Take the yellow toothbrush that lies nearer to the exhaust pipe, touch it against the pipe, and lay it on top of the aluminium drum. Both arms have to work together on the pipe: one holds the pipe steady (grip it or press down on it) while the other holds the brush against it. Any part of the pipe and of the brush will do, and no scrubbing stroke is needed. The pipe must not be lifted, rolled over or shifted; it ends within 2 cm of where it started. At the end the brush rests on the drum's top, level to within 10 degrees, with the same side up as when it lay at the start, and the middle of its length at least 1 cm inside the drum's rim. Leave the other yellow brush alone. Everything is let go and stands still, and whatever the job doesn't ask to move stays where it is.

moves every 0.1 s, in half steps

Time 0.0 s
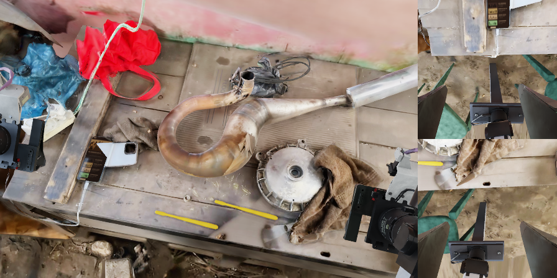C564 R574681286509589546598501479087 L400684323509589544598499482087

R485512508500488500500
R471522515502478501500
R453532526504464501491
R441532528509456502491
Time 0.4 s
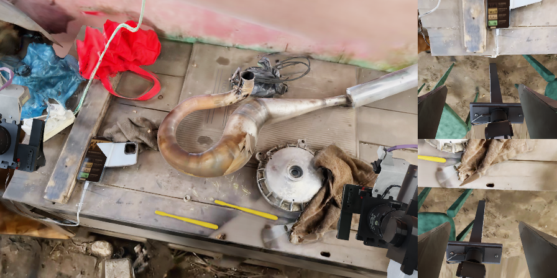C564 R570687289503590544599502490082 L400684323509589544598499482087

R435528528511450504491
R432526526513448503495
R432528526513448503493
R430530527512446505495
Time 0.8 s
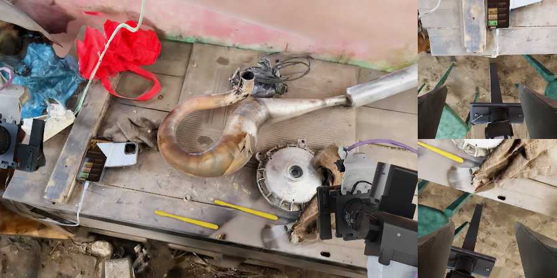C564 R561695293490588546599503515072 L400684323509589544598499482087

R430530527512446505493
R431528529514446505495
R431532529512446505492
R431534529510446506494
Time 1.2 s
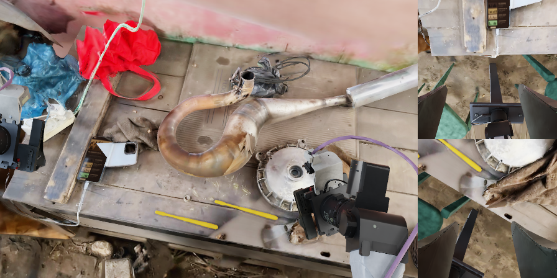C564 R552701298477586545591503541064 L400684323509589544598499482087

R431538531508446506492
R429544531508446506495
R431546531506446507493
R431544529506446507495
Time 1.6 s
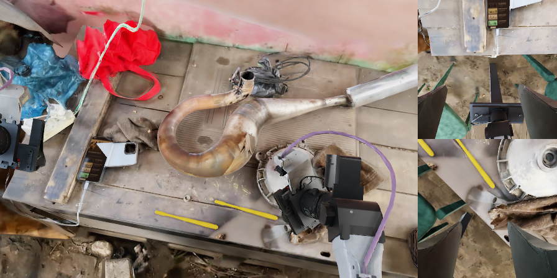C564 R542708302464585539577504563055 L400684323509589544598499482087

R429546531508446506493
R427548532508446506495
R431550529508446506493
R435552528508446508495
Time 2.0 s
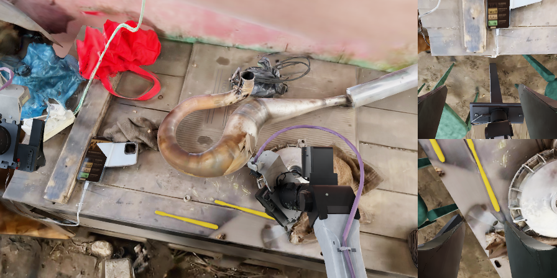C564 R533717308454583530558503581047 L400684323509589544598499482087

R440554523508444508492
R443556520508444508494
R447562521508452508500
R452564522508460508500
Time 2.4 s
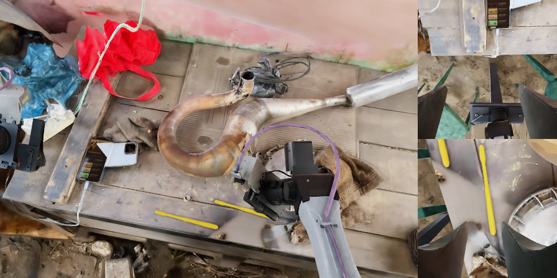C564 R527727312446582519537502593041 L400684323509589544598499482087

R460552512506470507500
R468548505503480505500
R476542504503488505500
R482540500501494506500
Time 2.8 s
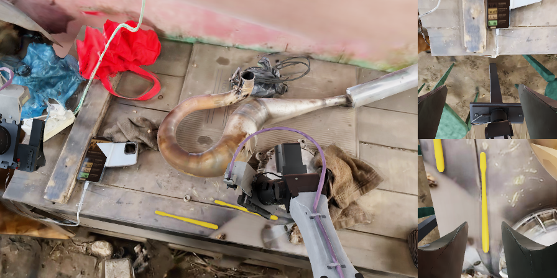C564 R524735314444581517528499596041 L400684323509589544598499482087

R483538496497496507500
R483532496497496507500
R483526498497496507500
R483522498497496505500
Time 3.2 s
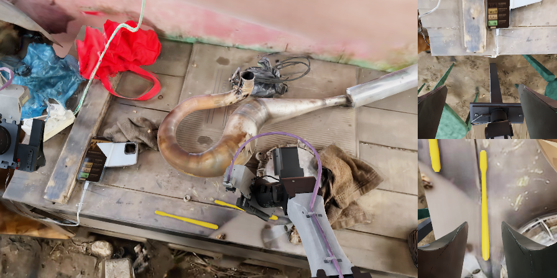C564 R523740314444581516528500596041 L400684323509589544598499482087

R483522498497498505500
R483522498499498504500
R485522497
R488518495497498505500
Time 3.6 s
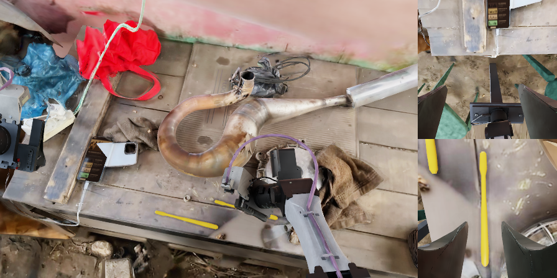C564 R522742314444581516527499596041 L400684323509589544598499482087

R488512495497498505500
R489508496
R489506498
R489506498
R489506498
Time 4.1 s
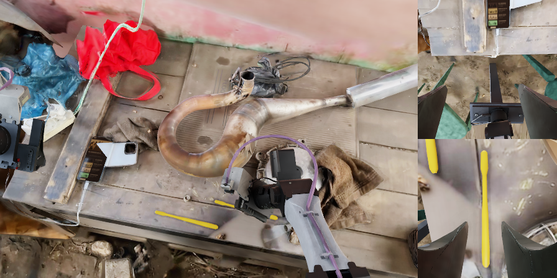C564 R522743314444581516527499596041 L400684323509589544598499482087

R489506498
R489504496
R491502498
R494500499
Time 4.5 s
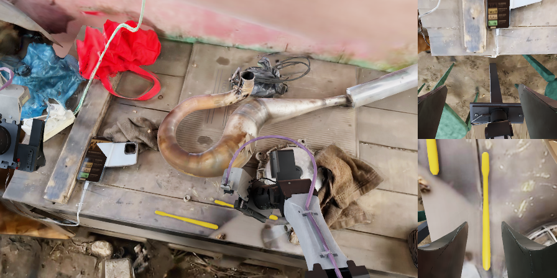C564 R522743313443581515526500596041 L400684323509589544598499482087

R494500499
R494500499
R494500499
R494500499
R494500499
R496500499
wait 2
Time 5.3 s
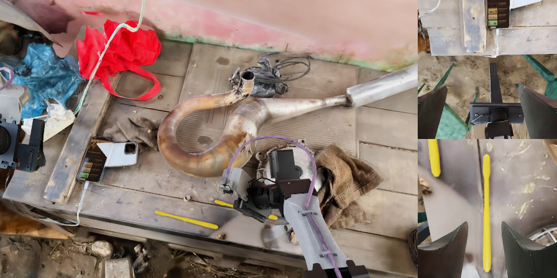C564 R521743313442580515526501597041 L400684323509589544598499482087

hold
R500506500
R500512500
R500516498
R500518498
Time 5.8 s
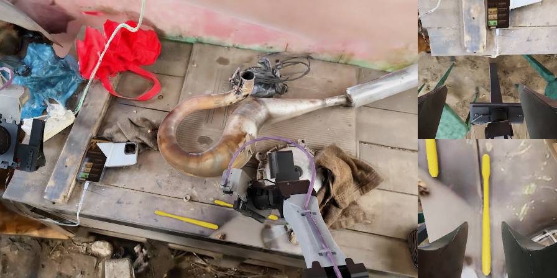C564 R521745314442580515526500597041 L400684323509589544598499482087

R500518498
R500516498
R501516498
R500516498
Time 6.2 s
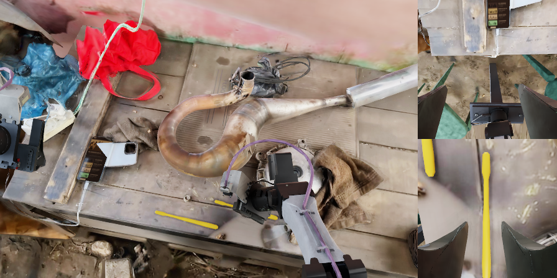C564 R521748314442580515526500597041 L400684323509589544598499482087

R500514498
R501516498
R500516498
R500516498
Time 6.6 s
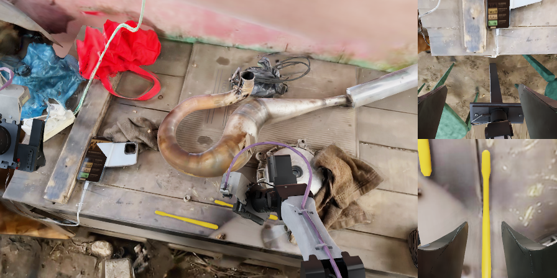C564 R521751313442580515526500597041 L400684323509589544598499482087

R501516498
R500516498
R500516500
R501520496
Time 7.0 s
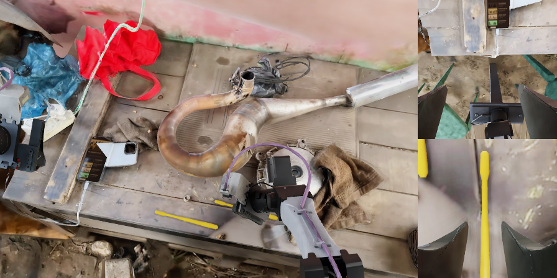C564 R521752314441579516526499597041 L400684323509589544598499482087

R503526495
R500500500500500500500
R500500500
hold
hold
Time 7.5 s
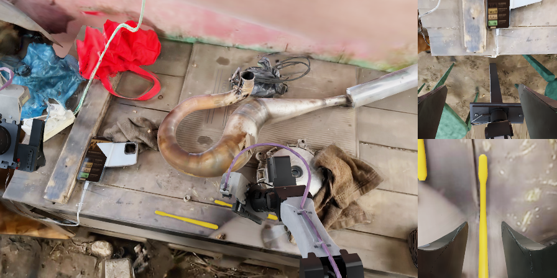C564 R520752315440578517526498597041 L400684323509589544598499482087

R502500500500500500460
R502500500500500500460
R502500500500500500482
R502500500500500500490
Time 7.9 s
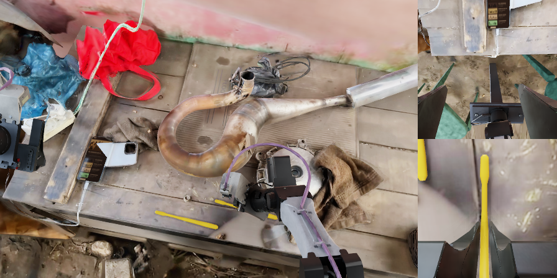C564 R520752315440578517525499597011 L400684323509589544598499482087

R502500500500500498490
R502500500500500498490
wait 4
R501480498
R501460496
R497440497504504499490
R494420501510506500490
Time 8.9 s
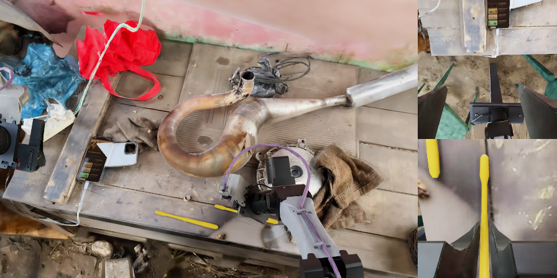C564 R520750311441579512525504597011 L400684323509589544598499482087

R491416506512520499490 L523510517502500500489
R492424508515532501490 L545520535506502499489
R495444505510532500490 L545524535504500499493
R500464492502534500490 L547530534501498498489
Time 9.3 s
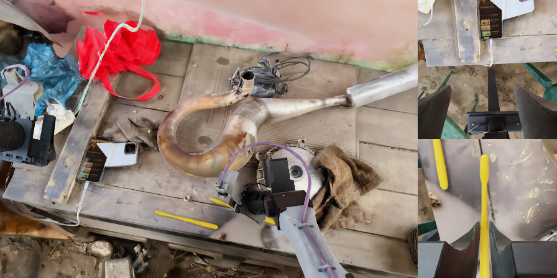C564 R517742311442579522535500594011 L406686328511588547598499479074

R500472490502536500490 L551530541504496499489
R498470490504538499490 L560534545506498499494
R501468494504530499490 L542528529
R501468496504532499490 L540530530500496500489
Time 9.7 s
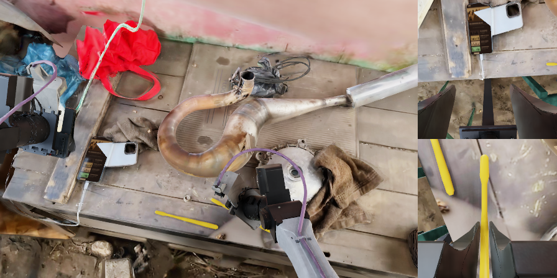C564 R516741309447579529548500588011 L415690335513586550598498478064

R499472496506534501490 L546528538504496499489
R496470493506536501490 L559534548506498499494
R499470496504530501490 L540530532
R502472501506532499490 L540530532502496500489
